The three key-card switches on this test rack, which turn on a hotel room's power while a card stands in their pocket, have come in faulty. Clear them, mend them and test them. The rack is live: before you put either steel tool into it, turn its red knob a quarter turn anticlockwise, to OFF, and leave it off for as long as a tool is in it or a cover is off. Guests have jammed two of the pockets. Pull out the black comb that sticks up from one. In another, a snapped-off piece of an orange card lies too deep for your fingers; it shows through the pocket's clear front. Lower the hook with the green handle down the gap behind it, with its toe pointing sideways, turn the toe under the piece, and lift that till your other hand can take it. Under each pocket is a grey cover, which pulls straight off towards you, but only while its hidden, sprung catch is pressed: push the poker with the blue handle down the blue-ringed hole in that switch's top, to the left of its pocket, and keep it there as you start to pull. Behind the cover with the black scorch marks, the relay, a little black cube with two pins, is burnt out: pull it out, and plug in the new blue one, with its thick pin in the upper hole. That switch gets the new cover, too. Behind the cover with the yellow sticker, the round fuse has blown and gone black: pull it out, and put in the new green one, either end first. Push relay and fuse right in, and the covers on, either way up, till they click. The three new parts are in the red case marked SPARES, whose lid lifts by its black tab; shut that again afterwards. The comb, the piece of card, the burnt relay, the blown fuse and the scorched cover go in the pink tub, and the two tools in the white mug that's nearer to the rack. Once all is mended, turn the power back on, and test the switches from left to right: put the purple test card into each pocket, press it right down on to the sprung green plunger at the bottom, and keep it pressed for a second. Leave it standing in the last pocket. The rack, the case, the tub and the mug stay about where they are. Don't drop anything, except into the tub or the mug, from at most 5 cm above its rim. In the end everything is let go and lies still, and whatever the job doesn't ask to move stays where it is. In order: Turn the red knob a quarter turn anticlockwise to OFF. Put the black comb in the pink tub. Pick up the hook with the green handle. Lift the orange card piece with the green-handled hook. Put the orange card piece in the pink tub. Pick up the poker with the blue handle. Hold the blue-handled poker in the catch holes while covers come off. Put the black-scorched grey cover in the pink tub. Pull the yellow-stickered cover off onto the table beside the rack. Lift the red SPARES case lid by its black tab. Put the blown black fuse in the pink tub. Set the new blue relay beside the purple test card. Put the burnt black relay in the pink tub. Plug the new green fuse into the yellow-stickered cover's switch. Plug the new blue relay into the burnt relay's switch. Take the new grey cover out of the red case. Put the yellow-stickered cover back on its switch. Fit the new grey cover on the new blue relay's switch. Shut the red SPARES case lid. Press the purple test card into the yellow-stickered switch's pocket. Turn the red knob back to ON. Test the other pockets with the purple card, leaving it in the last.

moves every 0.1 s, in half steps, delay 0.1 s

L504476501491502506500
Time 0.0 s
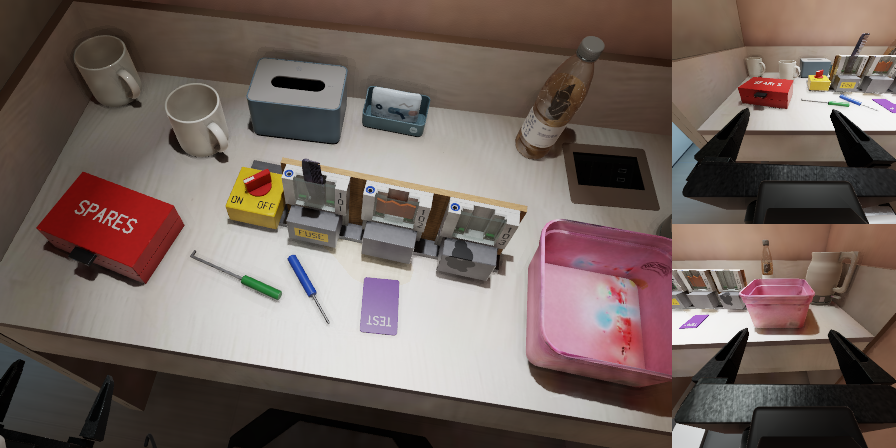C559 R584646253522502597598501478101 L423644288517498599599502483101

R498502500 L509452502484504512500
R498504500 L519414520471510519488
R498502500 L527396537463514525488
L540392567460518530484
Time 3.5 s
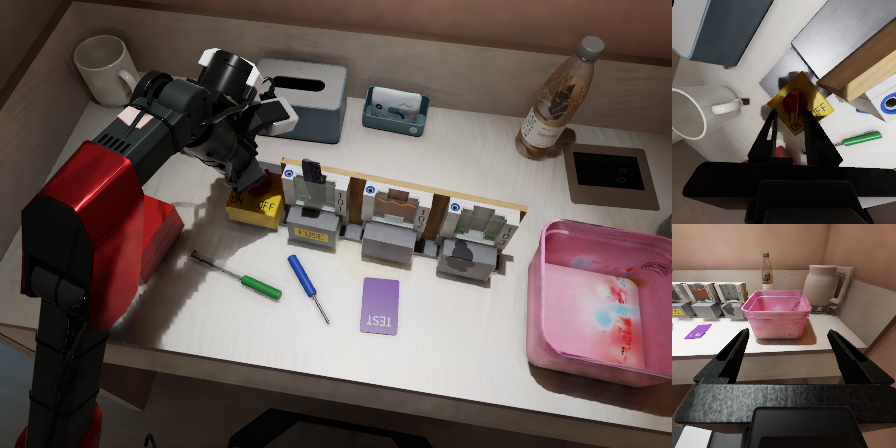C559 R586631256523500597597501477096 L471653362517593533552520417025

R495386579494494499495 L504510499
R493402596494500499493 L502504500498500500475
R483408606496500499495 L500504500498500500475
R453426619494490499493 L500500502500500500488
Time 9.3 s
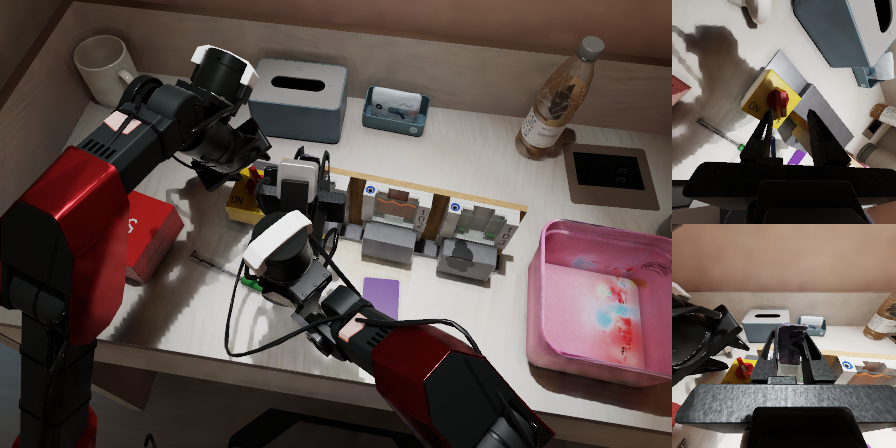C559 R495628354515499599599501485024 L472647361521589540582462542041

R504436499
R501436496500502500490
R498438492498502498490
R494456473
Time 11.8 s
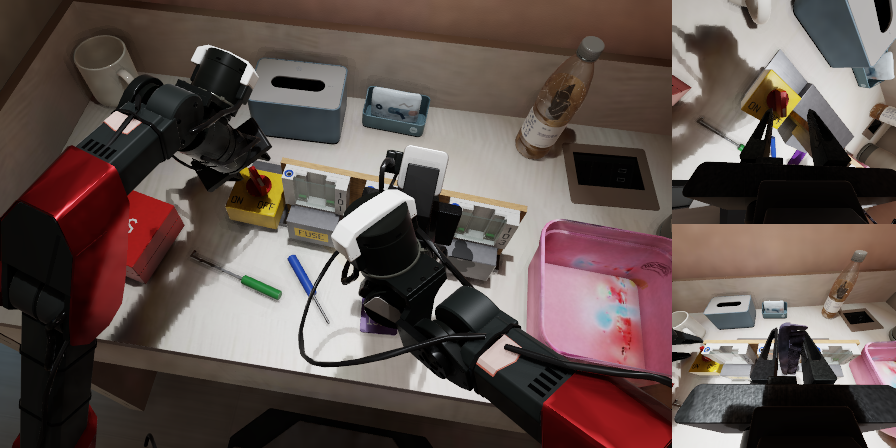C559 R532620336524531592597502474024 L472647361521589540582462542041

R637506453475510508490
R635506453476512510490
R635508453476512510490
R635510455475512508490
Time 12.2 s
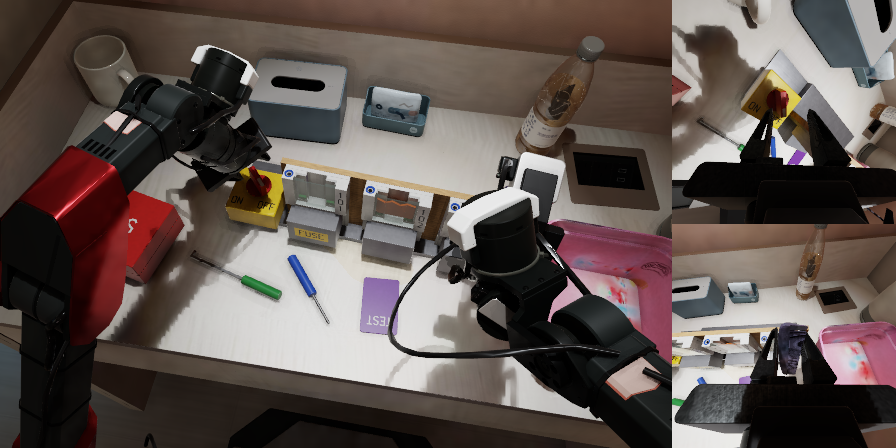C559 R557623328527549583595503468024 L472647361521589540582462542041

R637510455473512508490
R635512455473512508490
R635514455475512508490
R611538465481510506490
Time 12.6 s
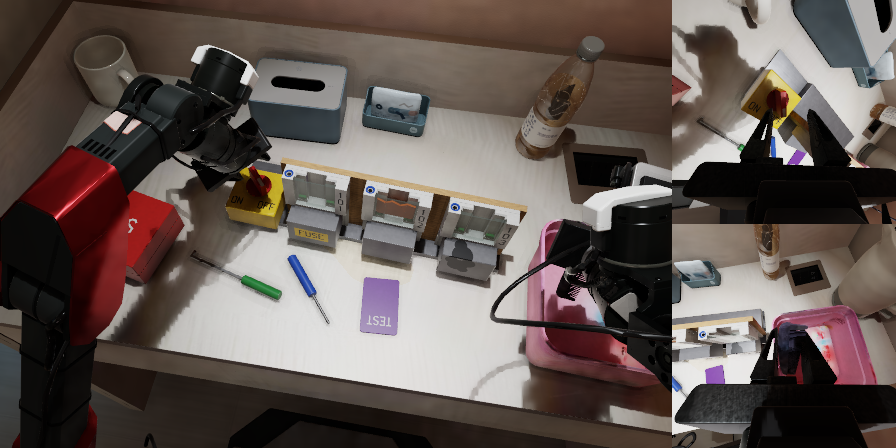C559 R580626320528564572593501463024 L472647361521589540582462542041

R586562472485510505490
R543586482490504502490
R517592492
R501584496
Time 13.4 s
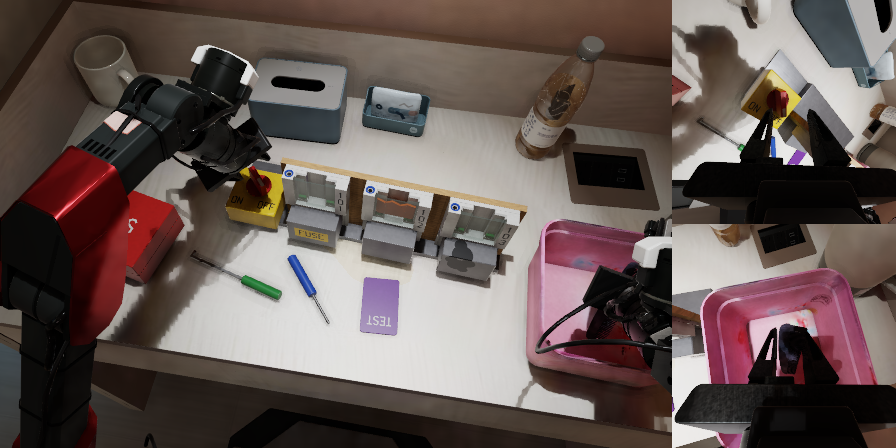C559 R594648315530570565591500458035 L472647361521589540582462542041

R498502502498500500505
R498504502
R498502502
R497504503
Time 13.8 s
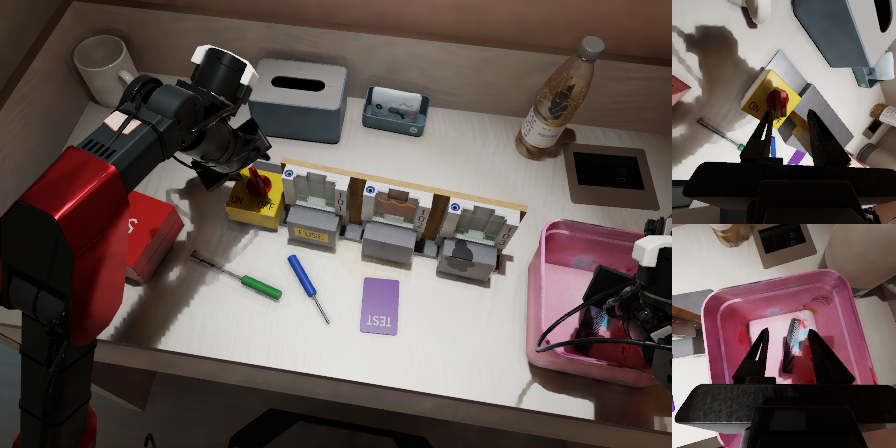C559 R594648315530570565591500458048 L472647361521589540582462542041

R497502503
R498502502
hold
R498504500
R496504501
R497504503
hold
hold
R498504500
R498504500
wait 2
R493480497500498500500
R488458491
R455450500502484500500
R424452507502472500500
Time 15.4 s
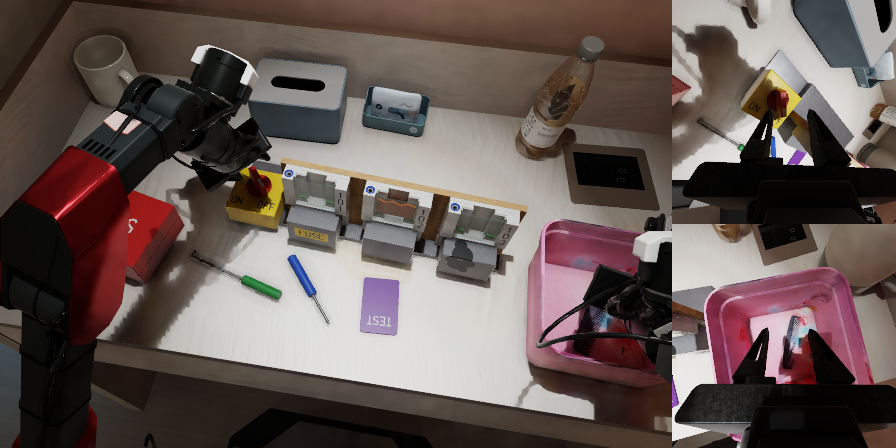C559 R593645314529572563591500459048 L472647361521589540582462542041

R390476513498458500500
R372494515498450500500
R362504507498448498500
R360508499496450499500
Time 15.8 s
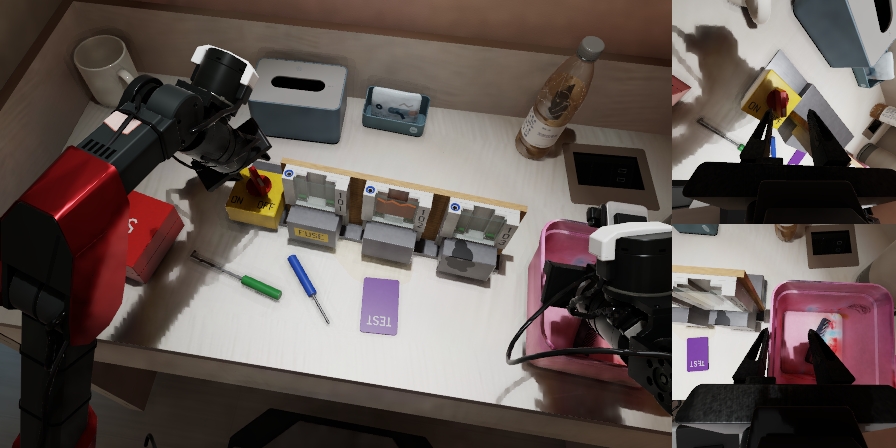C559 R572641316511572569599499485048 L472647361521589540582462542041

R359512493496448499495
R362514490496448499495
R363516494496448499495
R363518500496448499500
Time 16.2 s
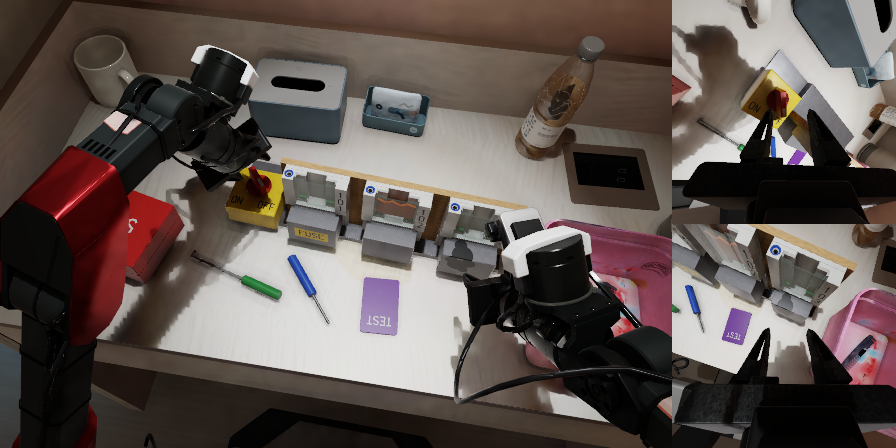C559 R546642315488574566598499520044 L472647361521589540582462542041

R363526511496450499500
R365532518496450499500
R366542524496450499500
R369548528498452498500
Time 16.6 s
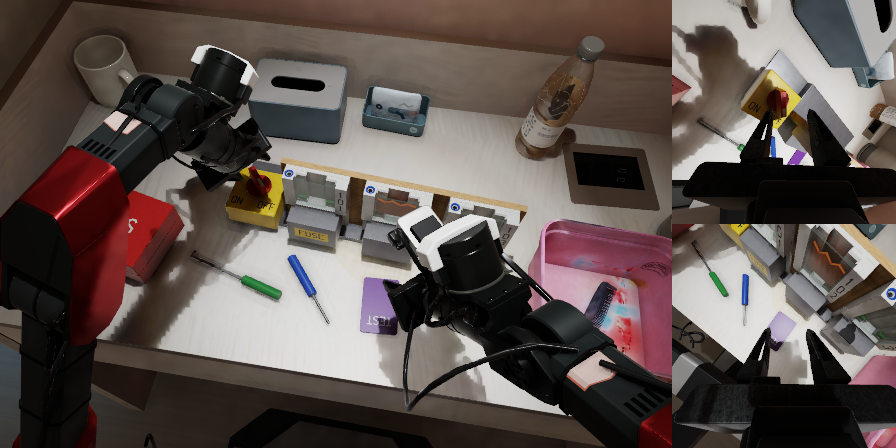C559 R517646318463574556583499556043 L472647361521589540582462542041

R372558523498454498495
R373564517498454500495
R379570507498456500500
R385570501498458500500
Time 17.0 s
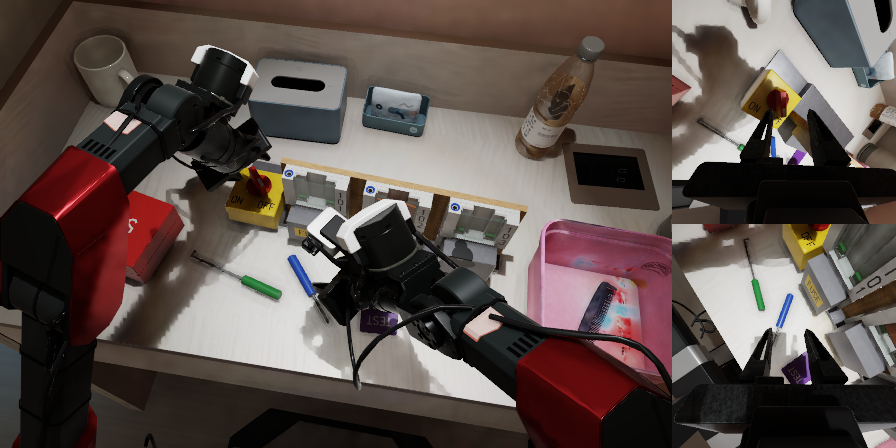C559 R493655321447574542561499579039 L472647361521589540582462542041

R413560497498466500500
R436546496500476500500
R469528497500488500500
R485510497
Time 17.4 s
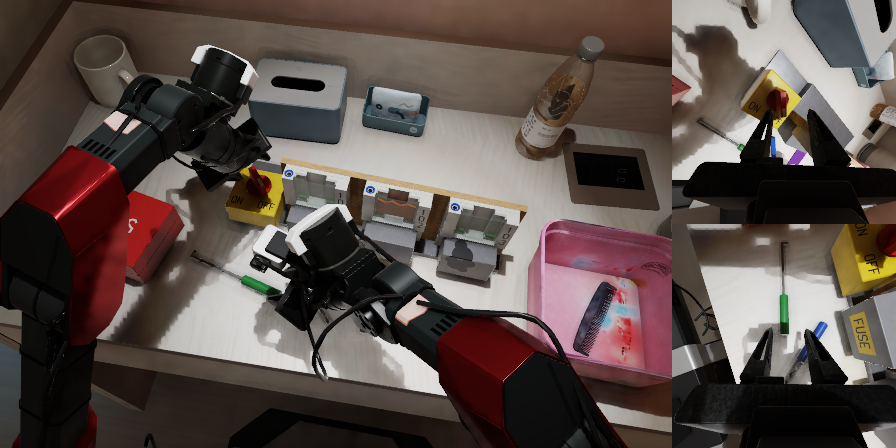C559 R480664321441574532547499589039 L472647361521589540582462542041

R498502498
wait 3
R498496500
R492512502500498500494
R488526503500498500494
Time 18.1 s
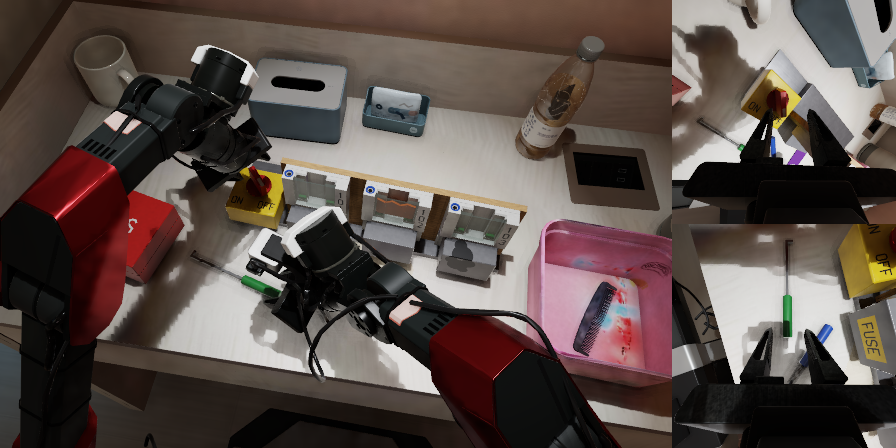C559 R479664321440574531546499589036 L472647361521589540582462542041

R488534501
R489536498
R493532497497500497500
R494528499
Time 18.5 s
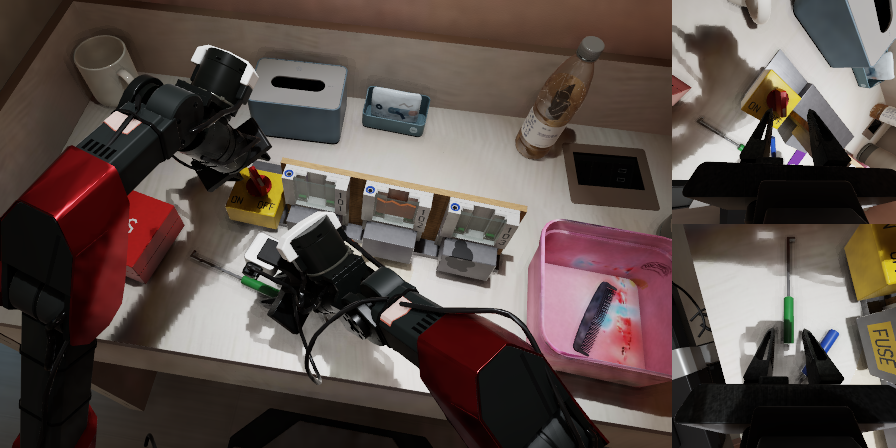C559 R477669321440573531545499589033 L472647361521589540582462542041

R496520499
R498512500
R500504498498500500467
R500504498498500500467
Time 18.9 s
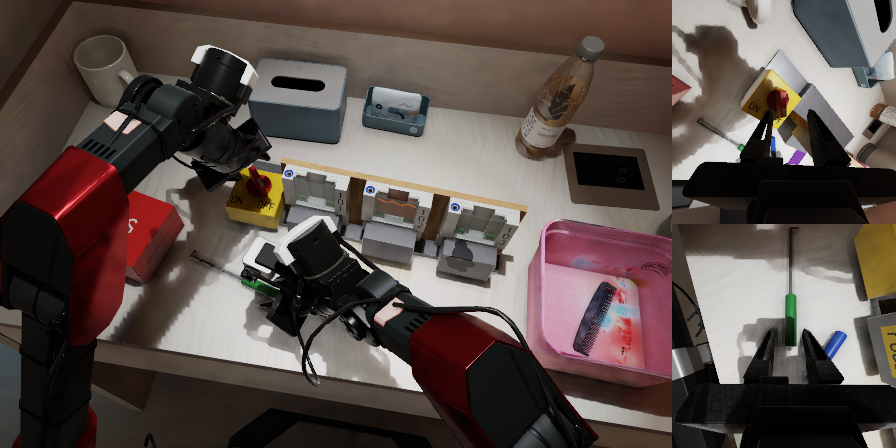C559 R477671321440574530545500589020 L472647361521589540582462542041

R500504500500502498480
R500504500500502498487
R500504498498500500487
R500504500498500500487
R508482498
R513462493
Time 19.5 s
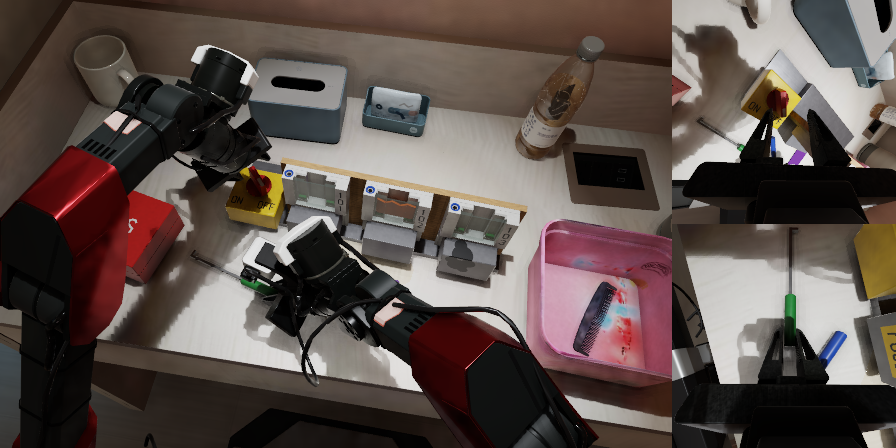C559 R477671321440574530545500589014 L472647361521589540582462542041

R515450493
R513444495503500503490
R510454500505500503490
R506470501
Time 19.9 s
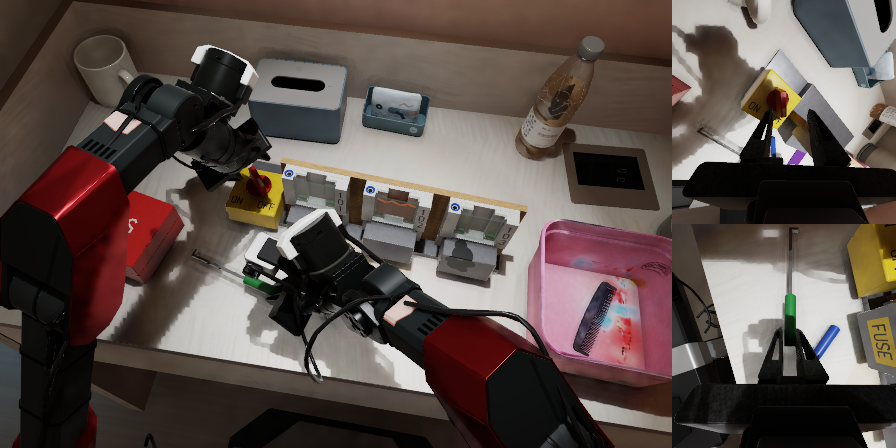C559 R479665319441575529545501589014 L472647361521589540582462542041

R504486501
R502494502
R502496502
R502496502
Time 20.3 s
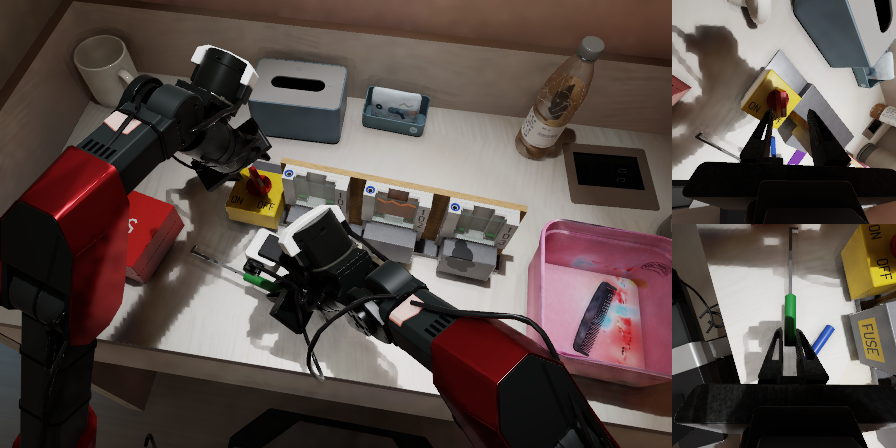C559 R479663319440575530545500589014 L472647361521589540582462542041

R502496502
R502496502
R502496502
R502496502
R500496502
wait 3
R509488494485508505490 L496488480513514505500
R520478487470516511490 L491478461525530513500
R533460484455526516490 L487458433539544520500
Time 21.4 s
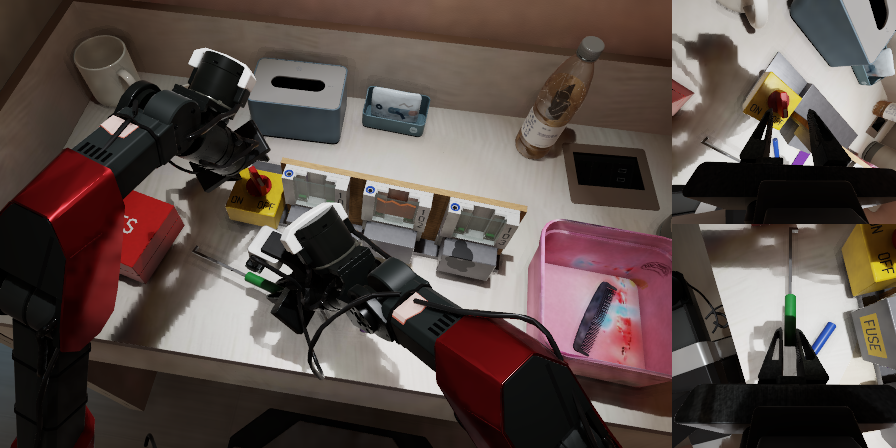C559 R480662318440575526548508588014 L471647360521587544586462534041

R541446481443532519490 L488452421548556524500
R543440480439534522490 L490452410549558526500
R543440482441534522490 L494456409548556524500
R545444480439534520490 L508460408550558523500
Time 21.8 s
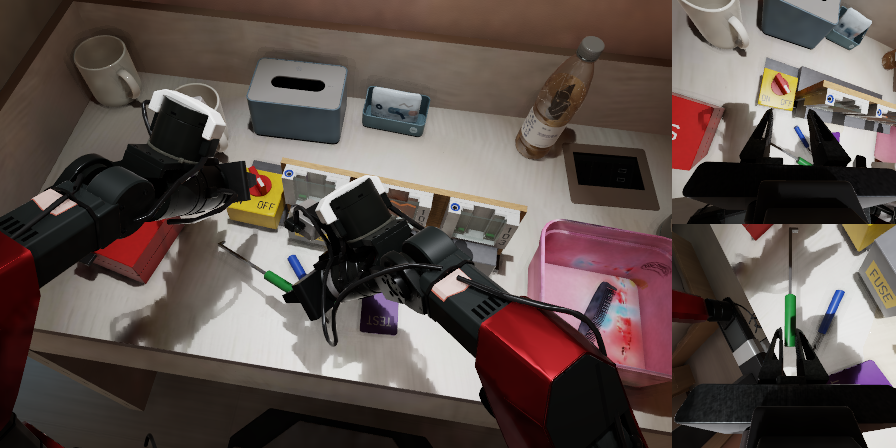C559 R488652313432573507562552559014 L469636344530571563596477481041

R545444480437536520490 L516462406551560525500
R543444480439536520490 L534466404549558526500
R544444478439534520490 L546468405548558524500
R544444478439532522490 L570476400548560524500
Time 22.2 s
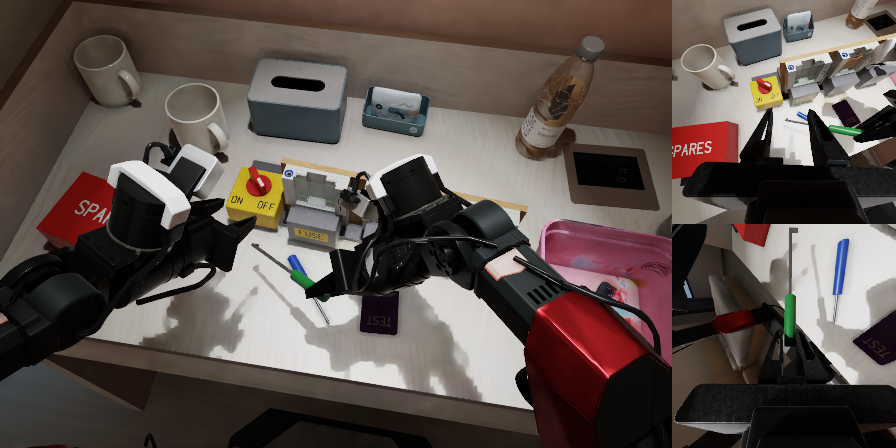C559 R495642309423564495562576519014 L474629329544556571583505445041

R546446477439534522490 L582478399548558524500
R546448477437534520490 L597482394548562524495
R546444475439534520490 L603482393548562524495
R544444476439534520490 L593486403542554521500
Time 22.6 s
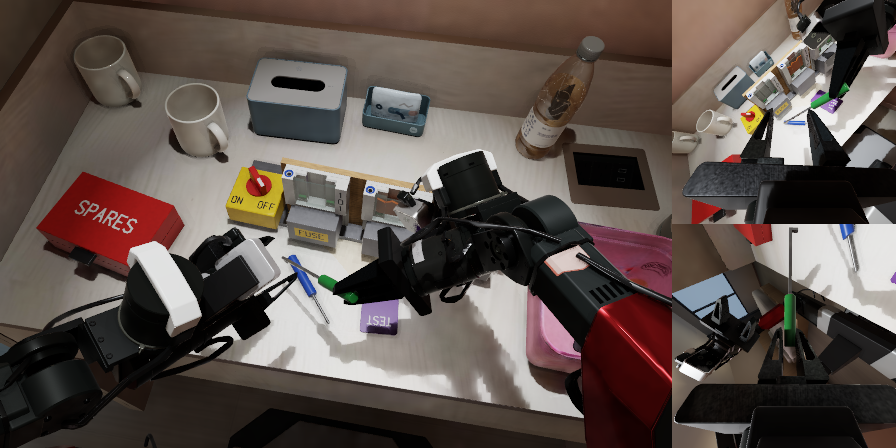C559 R504632304413548489548581468014 L490624310563541566551542425039

R543444474441534522490 L581488416535548519500
R536456478456526516490 L563500459521528512500
R529466481472518512490 L552510496509512504500
R516480488483510508490 L529512510
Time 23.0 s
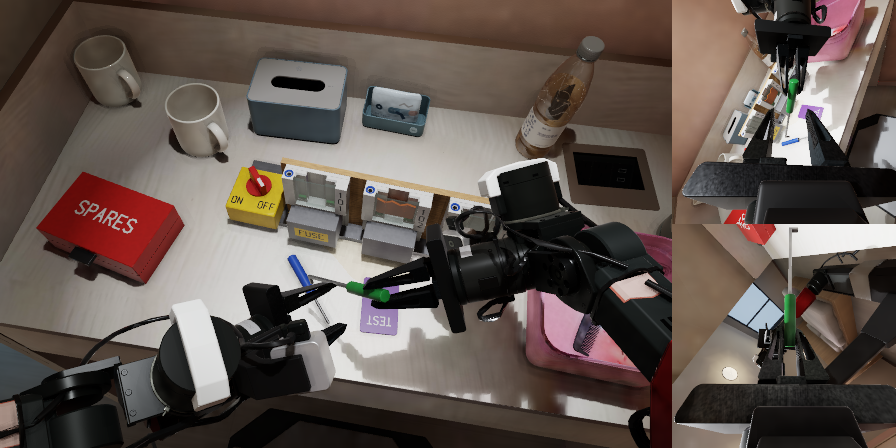C559 R511623301406533493528567431014 L504621297576535555525562426037

R508490492493504504490 L513506503
R503496495
L502496500
hold
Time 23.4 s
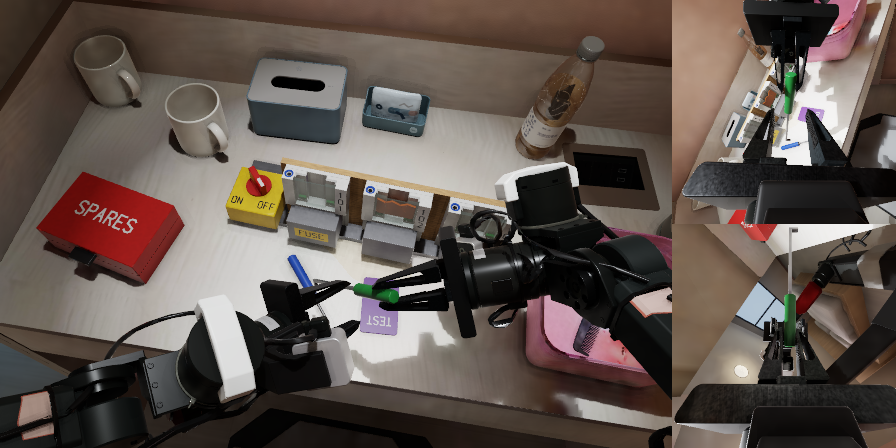C559 R512621299405530495524564427014 L506623299575536555524563426037

hold
L514502507504508491495
L526506517508516482495
L526518523504510489500
L522526524
L515514513
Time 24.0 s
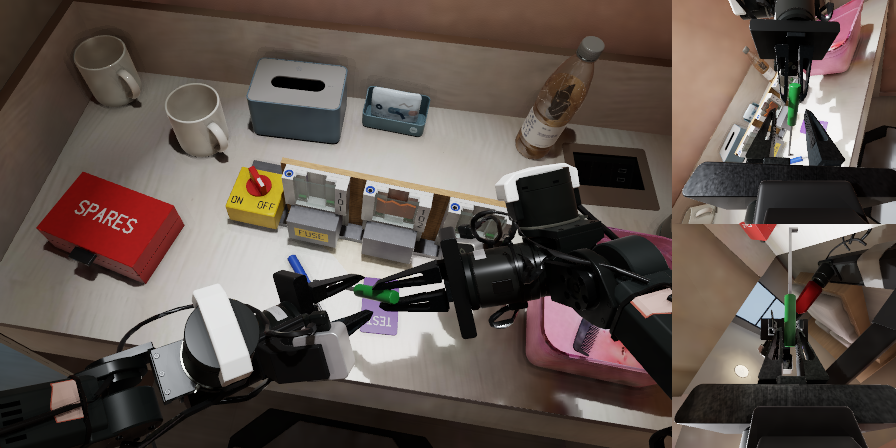C559 R512621299405530494524563427014 L511623301582527550524563427033

L508502506
L504500501502500500467
L502498502502500500467
L502500500500500500481
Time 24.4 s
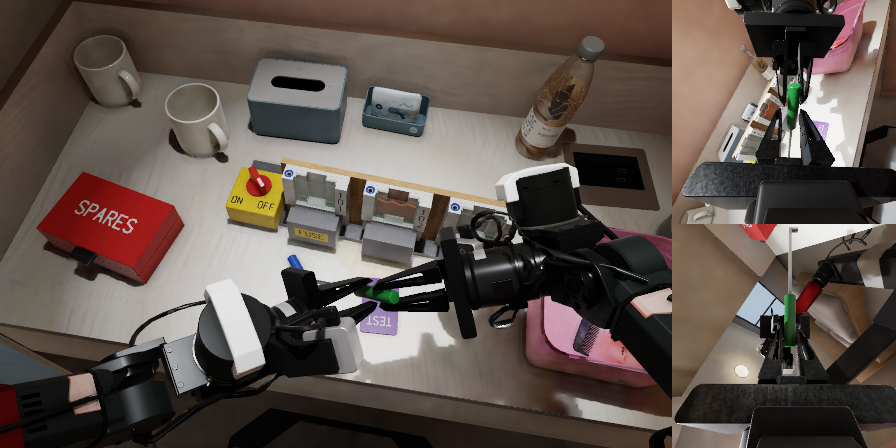C559 R512621299405530495524564427014 L512624302582527550524564427014

L500500502500500500487
L500500502500500500487
L500500502500500500487
R500500500498500500518
R500500500498500500518
R500500500500500500515
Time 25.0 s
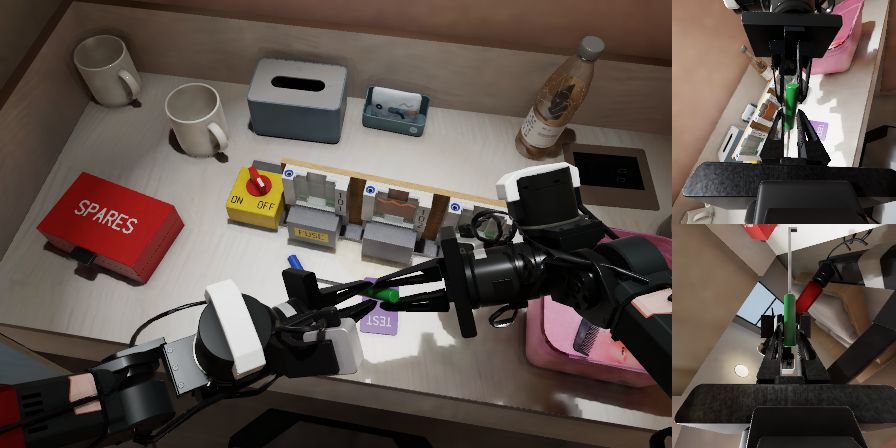C559 R512621299405530495524564427022 L512624302582527550524563426014

hold
hold
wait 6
R521494501
R542486503
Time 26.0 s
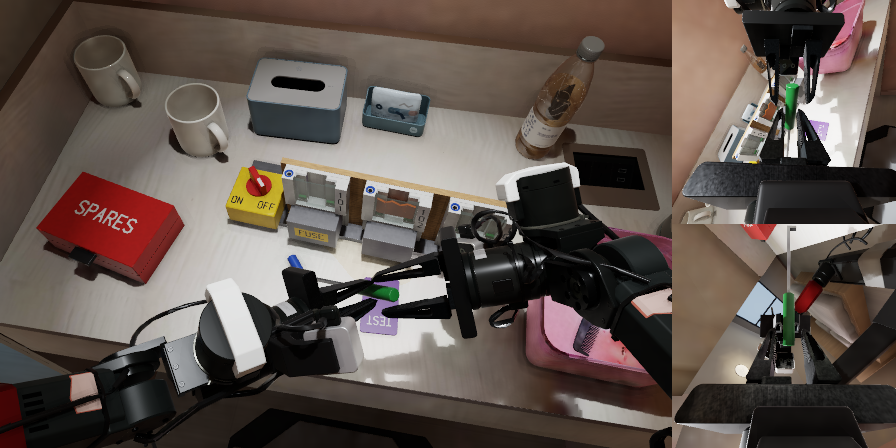C559 R513621299405530494525564427030 L512624302582527550524564427014

R560482513503502497500
R566486518509504494500
R545504527527506486506 L497488521496488491490
R523516530546504477506 L491476543492476481490
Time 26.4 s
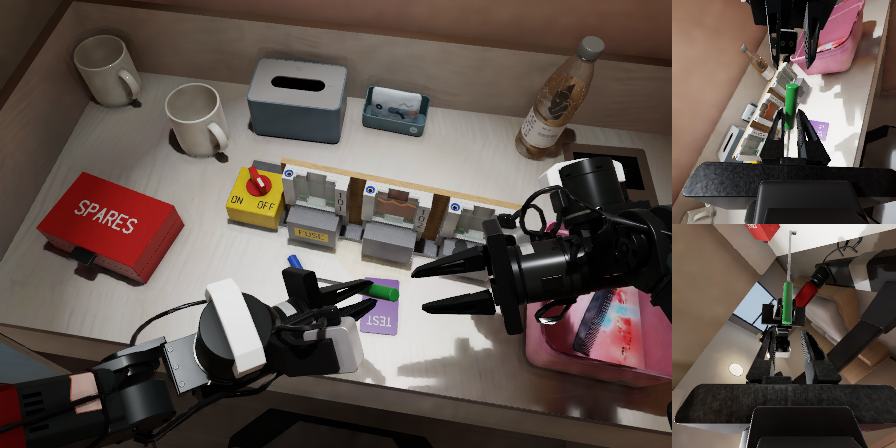C559 R524618300406533497526569432031 L512624303582527551525563427014

R512518524563502469509 L486458575488460466490
R509512521569502468507 L483448596484450456490
R506510519571502470509 L497442605484444455490
R506512517569500470506 L512440606484442455490
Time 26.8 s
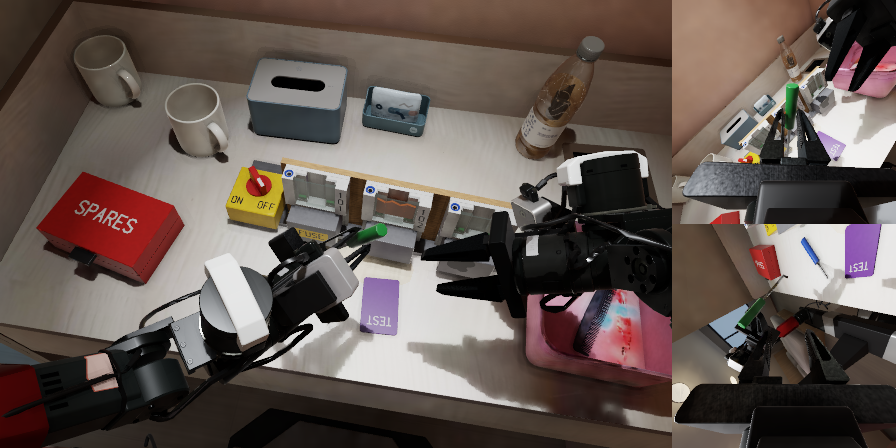C559 R528623308417551522543584468043 L509614321565512575565541437014

R508514517569500468509 L541440599483444453490
R508514519569502468507 L557442596483446453490
R506514517569502468509 L563452578487456462490
R505516515569502468506 L559460560489464470490
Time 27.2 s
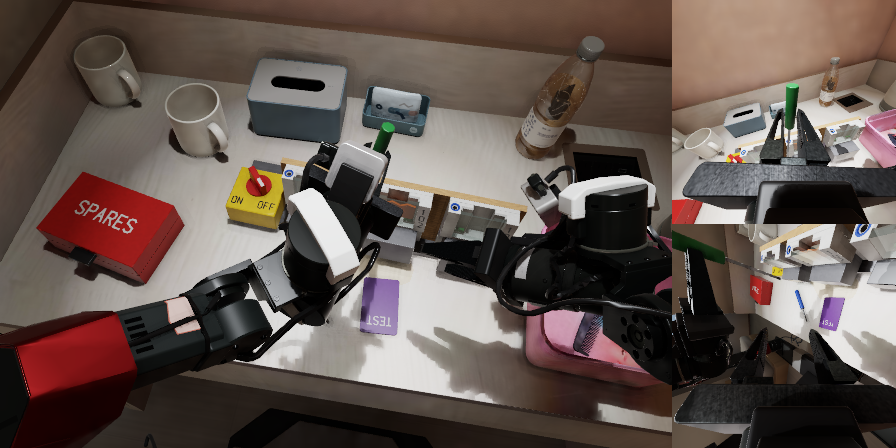C559 R530626314430552549563577508053 L517603340535506594593509465014

R505516515569500468509 L539484534494478481490
R508520517569500468507 L522504517498490490490
R506522519567502468509 L508516506
R506524519565502469506 L502504502
